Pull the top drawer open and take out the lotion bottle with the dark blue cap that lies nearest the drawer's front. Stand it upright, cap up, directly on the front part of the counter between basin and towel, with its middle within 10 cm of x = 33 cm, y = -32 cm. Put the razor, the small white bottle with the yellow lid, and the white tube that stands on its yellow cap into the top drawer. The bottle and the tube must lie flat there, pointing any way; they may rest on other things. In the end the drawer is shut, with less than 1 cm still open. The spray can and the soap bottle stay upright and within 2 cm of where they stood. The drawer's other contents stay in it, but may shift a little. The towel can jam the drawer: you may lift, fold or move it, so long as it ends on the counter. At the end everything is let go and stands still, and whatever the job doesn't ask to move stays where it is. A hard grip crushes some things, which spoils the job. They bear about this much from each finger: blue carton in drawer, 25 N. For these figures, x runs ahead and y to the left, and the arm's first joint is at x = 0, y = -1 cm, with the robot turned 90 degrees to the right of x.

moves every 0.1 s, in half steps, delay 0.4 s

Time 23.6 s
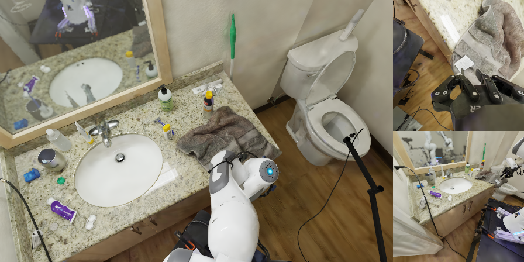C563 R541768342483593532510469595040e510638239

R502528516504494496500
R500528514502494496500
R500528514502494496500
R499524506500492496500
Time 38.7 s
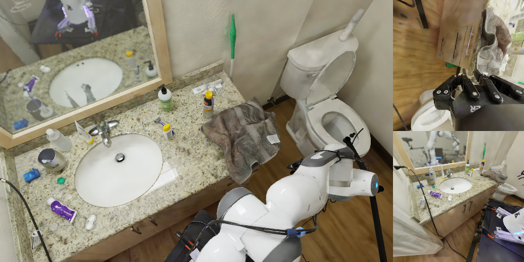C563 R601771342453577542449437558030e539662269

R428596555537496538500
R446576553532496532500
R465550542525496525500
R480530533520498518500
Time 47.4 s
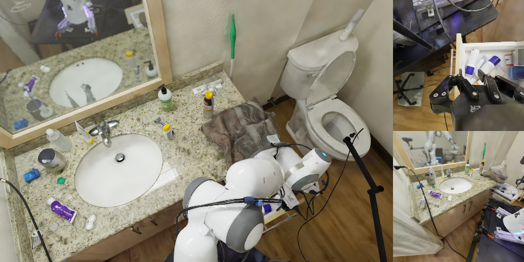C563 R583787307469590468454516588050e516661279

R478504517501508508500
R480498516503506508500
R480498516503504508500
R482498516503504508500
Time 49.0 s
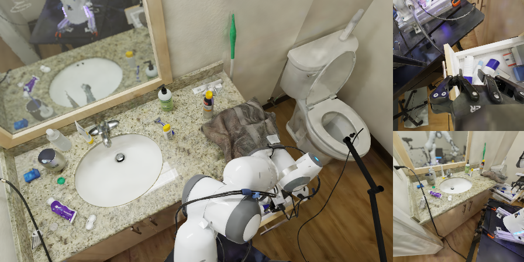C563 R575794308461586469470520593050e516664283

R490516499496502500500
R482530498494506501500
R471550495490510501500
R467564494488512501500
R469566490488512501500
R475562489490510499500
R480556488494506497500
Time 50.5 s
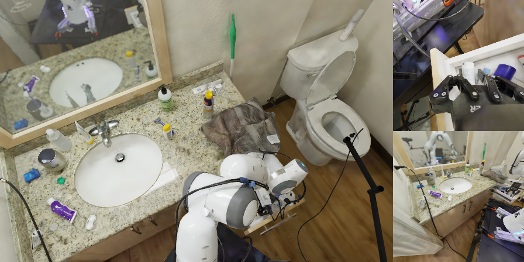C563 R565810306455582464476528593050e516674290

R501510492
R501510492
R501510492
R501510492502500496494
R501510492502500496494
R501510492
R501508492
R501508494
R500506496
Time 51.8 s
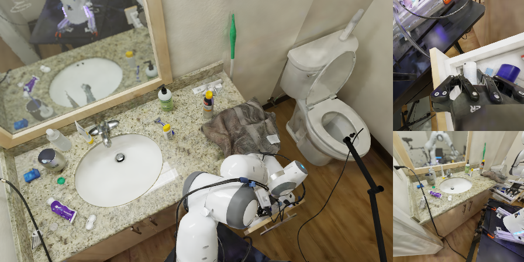C563 R565812304456582465478528593043e516674290

R496496502
R496496502
R496496502502500500460
R496496502502500500460
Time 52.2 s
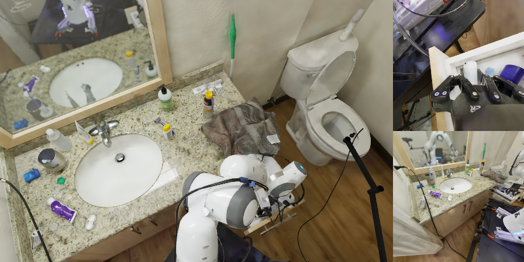C563 R565813304457583465478528593043e516674290

R496496500500500500460
R496496498500500500464
R494478503500500500464
R495462505500500500464
R493432509
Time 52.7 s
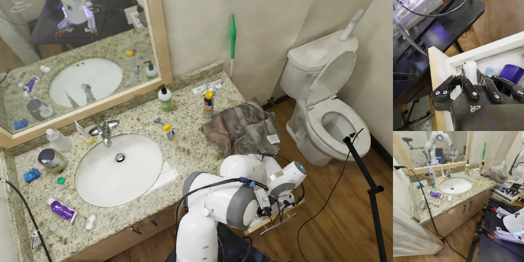C563 R565813304457583465478528593037e516674290

R493406509
R493394507
R490392503
R490408499
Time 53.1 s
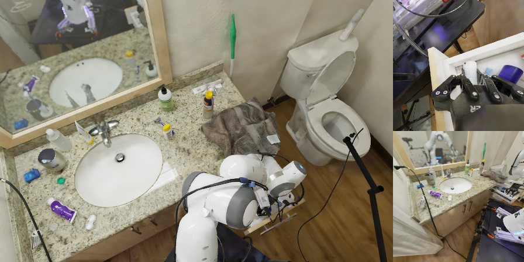C563 R565812305457583466478527594036e515672289

R491426493
R495448489494500503490
R496464486492500501490
R498474486492500501490
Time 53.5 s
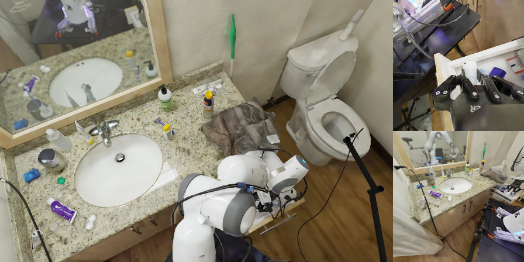C563 R564801308458584467478526594036e513666285

R500478486492500501490
R501478488492500501490
R503478488492500501490
R503480492
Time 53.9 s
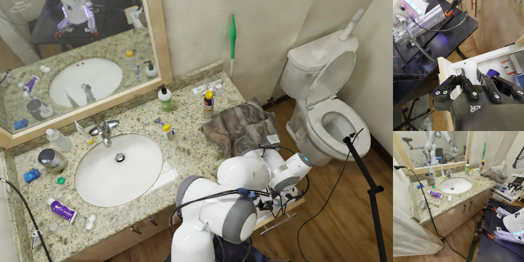C563 R564796309457585468478524594036e512663282

R502484498
R502490502
R502496504
R502500504
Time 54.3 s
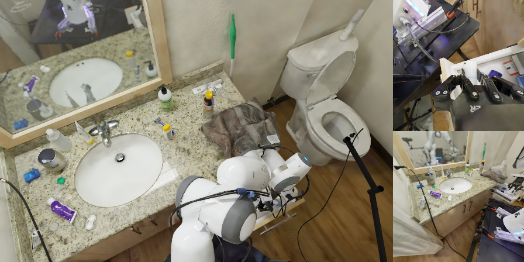C563 R563795307457584466478527594036e512662282

R502502504
R502504502
R502504502
R502504500
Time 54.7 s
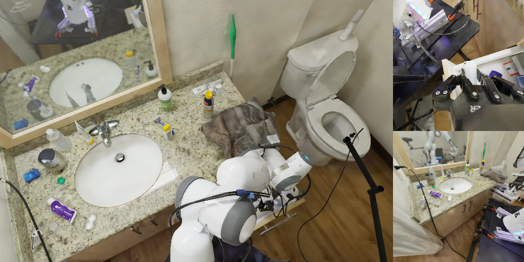C563 R563793307457583465478528594036e512662281

R502504500
R502504500
R502504500
R502504500
R502504500
R502504500
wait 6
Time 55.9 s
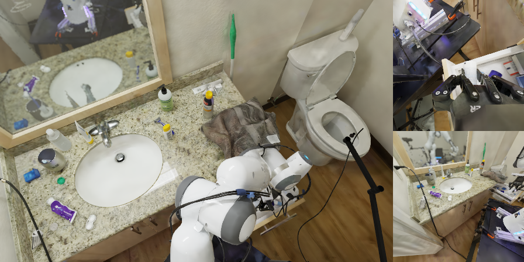C563 R563793307457583465478528593036e512662282

R487480493492500497490
R476460487483500492490
R457420475468498482490
R438388469455498475490
R414358470450496466490
R398344472447494460490
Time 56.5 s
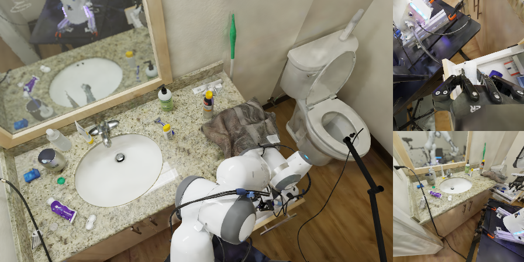C563 R563793306457582463478530593036e511662282

R382346490458488449490
R371356503469482441490
R362376526486474435490
R356394539498468432490
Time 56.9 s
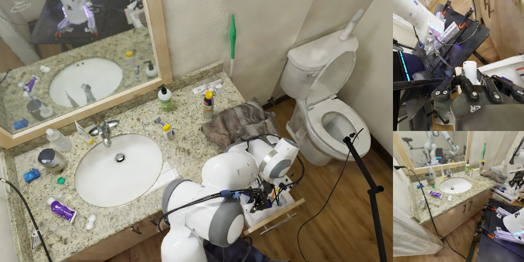C563 R556778302468575442481555582036e502658278

R353422550512464430490
R353442556522462429490
R357476555534464430490
R359504555542466431490
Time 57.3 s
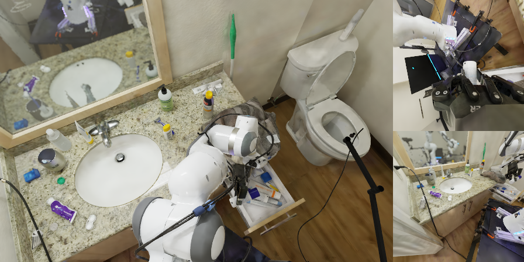C563 R539756306499568427494573568036e490649266

R367542552555470433490
R373572549563472436490
R386594542565474440490
R398606538568476444490
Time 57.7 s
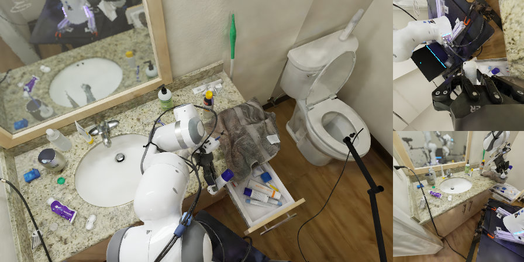C563 R516746317540567437509565575036e481645255

R415608534561480451490
R429604532553482455490
R455600525538488467490
R472596521527490477490
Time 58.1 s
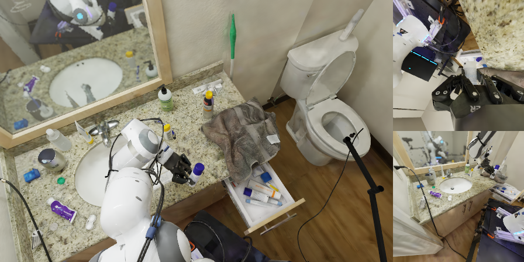C563 R496753325569563466515534593036e470647250

R488578520515494488490
R496564515507496495490
R497550508
R495542505
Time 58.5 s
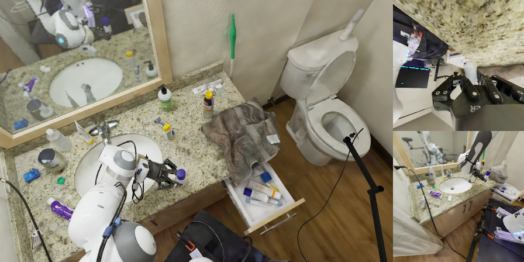C563 R484766328583554486512507599036e455655248

R494532501499502508490
R492524499499502508490
R492518497499500508490
R492516497499500508490
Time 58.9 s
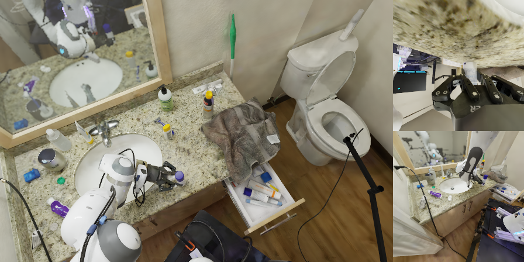C563 R484776330588547492509499600036e446664249

R491516495499500508490
R491516495497500508490
R493514495497500506490
R495514495497500506490
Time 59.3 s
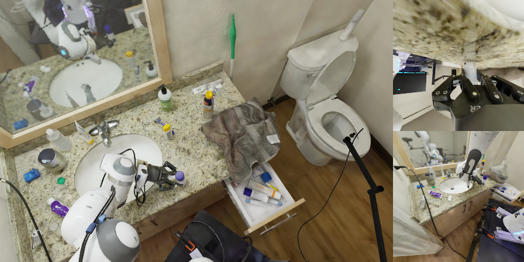C563 R484778331588547492510499600036e445665250

R493512495497500506532
R491512495497500506532
R473502495497500506532
R460486499496500504524
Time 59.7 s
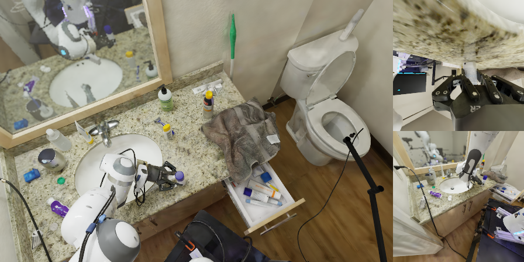C563 R484778331587548492510499600036e445665250

R428460506497498506515
R400438510495500509506
R378424520487500530510
R363418530482500550510
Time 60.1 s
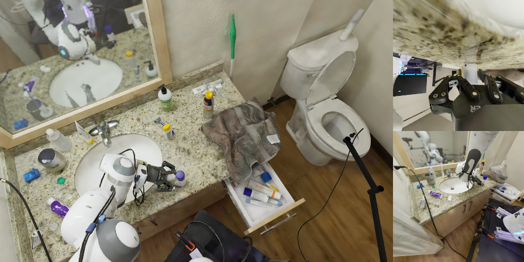C563 R482779331586550492510499599057e445665250

R364416542478500569508
R371414549475500581500
R374410555474494586500
R374406557474486588500
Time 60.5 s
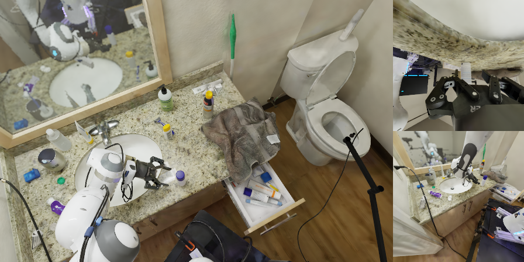C563 R468774334582556492510499600074e446664250

R368404560478478585500
R364404558482472585500
R360408563485468580500
R361414567489466580500
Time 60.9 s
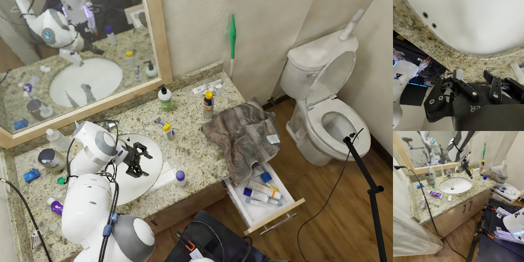C563 R447763343555583486507511599079e454658253

R358426575493470579500
R359440581495476579500
R358464593497484579500
R359486603497490577500
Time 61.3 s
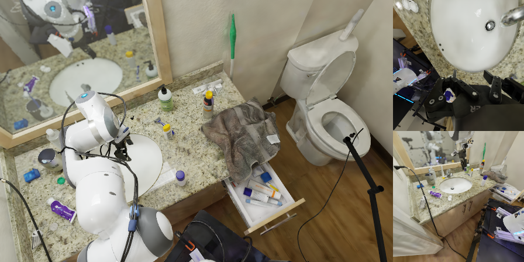C563 R427748354515598484490518598079e463655258

R368510606498498571500
R373524606500502564500
R390528592500504554500
R402526578501504546500
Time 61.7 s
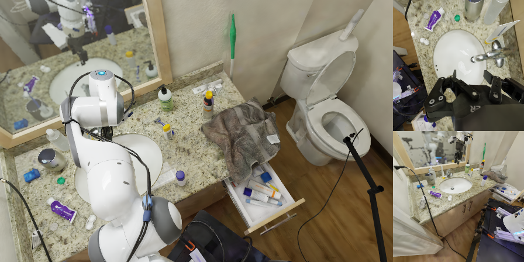C563 R405736365473595482475511596079e467658266

R422518559502502534500
R439512545503500526500
R459508529502498516500
R472508515503498508500
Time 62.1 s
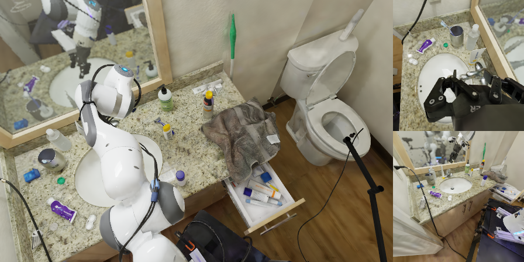C563 R389737379442580482476504597079e467668278

R483508508
R486510502
R488510501
R490512499
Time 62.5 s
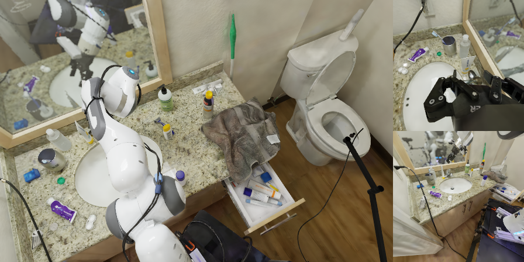C563 R382738385432571484478501598079e467675284

R492512499
R494510501
R496506500
hold
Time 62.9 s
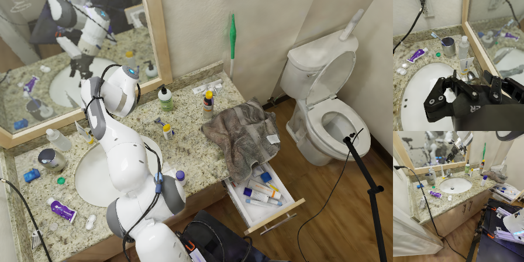C563 R380738386431571484478501597079e467676284

hold
hold
hold
hold
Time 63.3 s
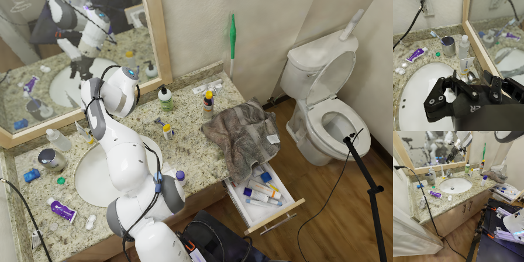C563 R380739386431571483477500597079e466678285

hold
R487514495500496500500
R473528493
R450548488500492500500
R434562488500490500500
R430568488500492500500
R433566492500494500500
R447552496
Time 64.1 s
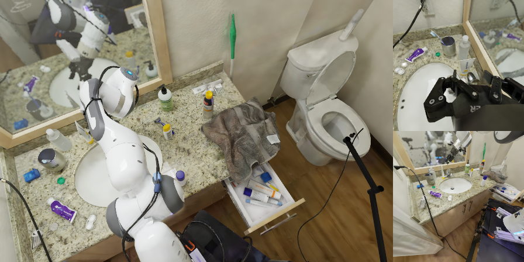C563 R378741385432571483475500597079e465679285

R460538501
R476518505
R489504505
R497496506
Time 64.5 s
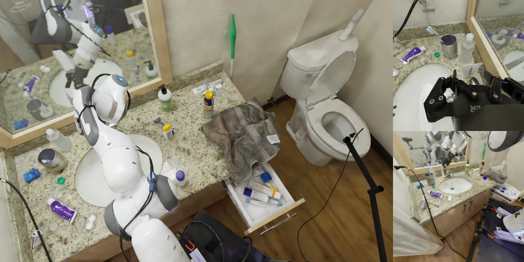C563 R368750382433571480471500596079e462686287

R498494504
R498496504
R500498504
R500498504
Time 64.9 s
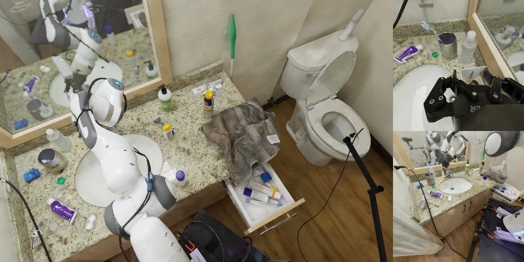C563 R364755381433571479470499595079e460691287

hold
hold
hold
hold
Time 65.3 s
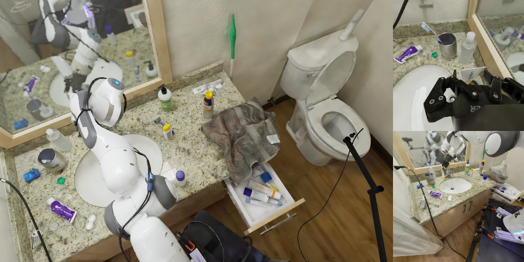C563 R364754382433571480470499595079e460691288

hold
hold
hold
hold
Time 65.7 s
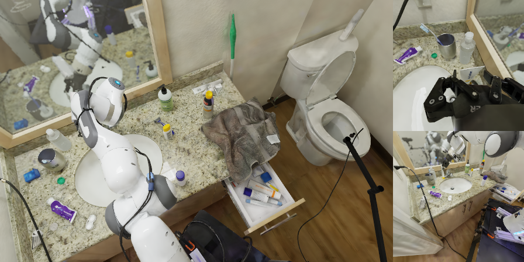C563 R364754382432571480471500596079e460691288

R502502498500498500460
R500502496500498500460
R500502496500498500460
R500502496500498500460
R502502498500498500460
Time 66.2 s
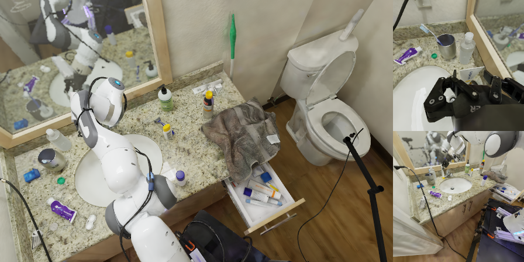C563 R364754382432571480472500596077e460691288

R502502498500498500460
R511484495500498500460
R521464493500498500460
R535442490
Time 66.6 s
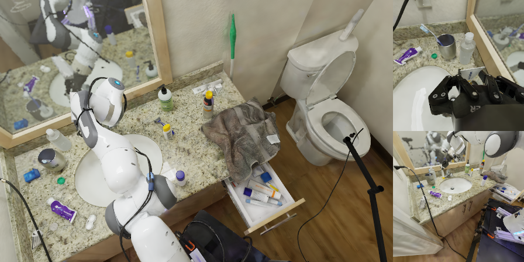C563 R364754382432571480471500596055e460691288

R545422487
R546422482
R544432479
R536456478
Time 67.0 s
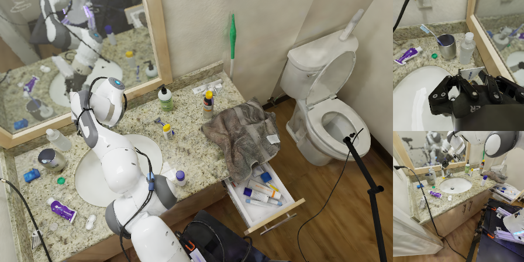C563 R364753382432570480471500596055e460691288

R525478477
R520492480
R518496482
R516496482
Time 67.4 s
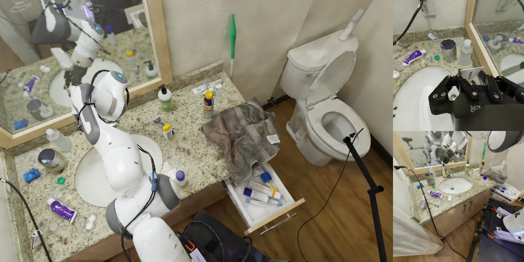C563 R368743383431570480471499596055e463686287

R514492484
R514494484
R513500486
R513510488
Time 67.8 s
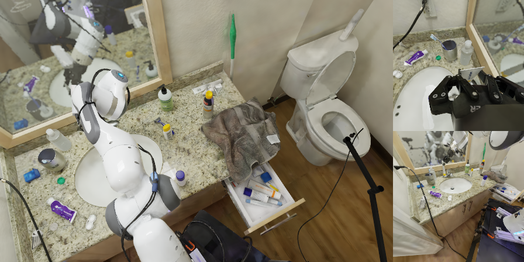C563 R369742382431570479471500596055e463684286

R509518493
R506518497
R500514502
R496506504
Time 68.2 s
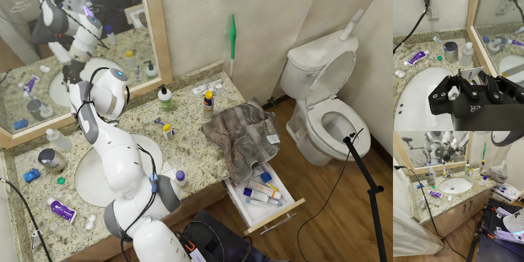C563 R370739381432570480471499596055e464681285

R495498507
R493496509
R495496509
R495496507
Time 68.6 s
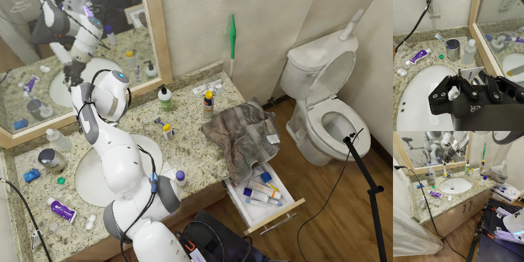C563 R372742379433571478470501595055e464679284

R495496507
R496496504
R496498504
R496500502
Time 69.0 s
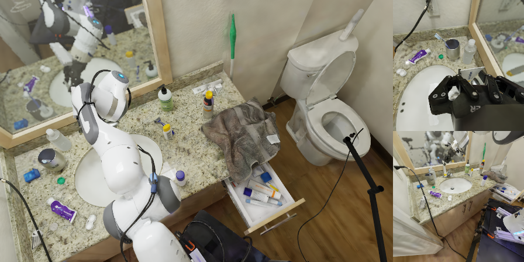C563 R372742380433571479470500595055e464679284

R498502502
R498504502
R498504502
R498504502
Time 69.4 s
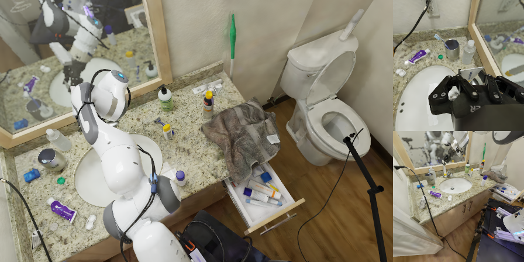C563 R371741380432571479470500596055e464679284

R509496473
R518490444
R544480394500498502490
R546478394
R571468355501496506490
R604472327502488518490
R633482297505480526490
R661496280506474536490
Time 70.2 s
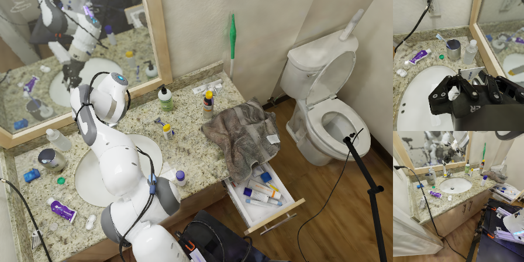C563 R372741376433571479470500596055e464674281

R678514268505470540490
R687528258503466544490
R684524263505464546490
R677508276510464549490
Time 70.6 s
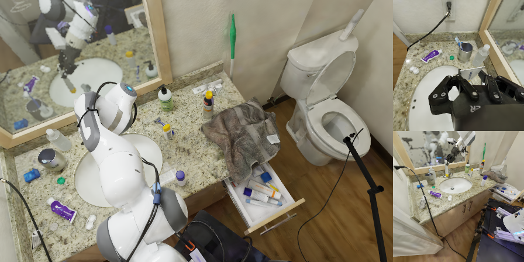C563 R382736360429567477464494593055e471658269

R670496289512466549490
R674492300516466548490
R679494310521466544490
R685496323527468541490
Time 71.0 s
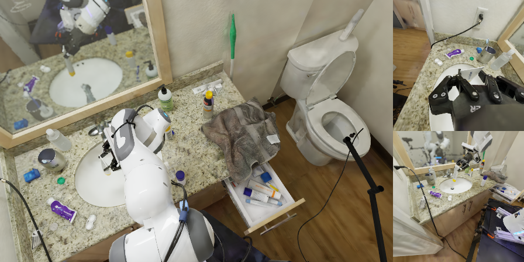C563 R404741337424556467452486587055e484645257

R684496331531468539490
R685496347538472534490
R687496361542474531490
R689498381550478528490
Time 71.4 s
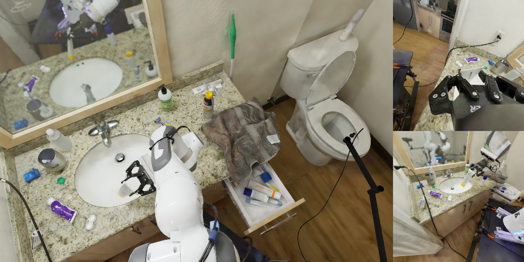C563 R435744309420540456442467574055e497640248

R691498397555482526490
R694500419561486521490
R696500437566490516490
R696504457570492512490
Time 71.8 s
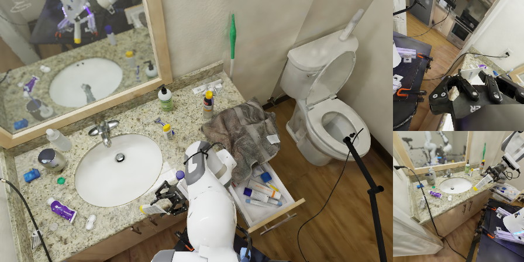C563 R465746292421538451439447558055e506638240

R698508473573494507490
R701518494577494501490
R702526508576494493490
R702542525575494485490
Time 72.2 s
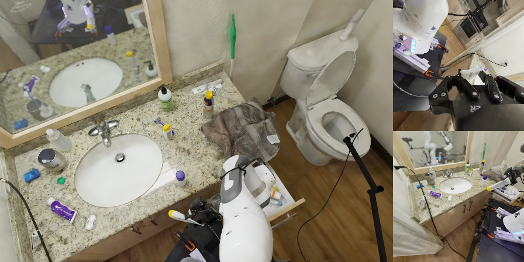C563 R497749283420545460441428536055e514637231

R703554534572492477490
R698570553567492468490
R691582568566494460490
R679598588561496451490
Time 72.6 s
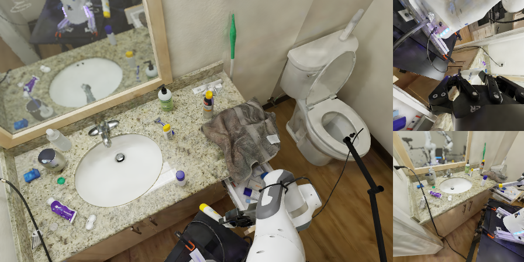C563 R529751283421558482440420507055e517637229

R669608599558498443490
R660614606555502437490
R650616609553502435490
R622624594544502443490
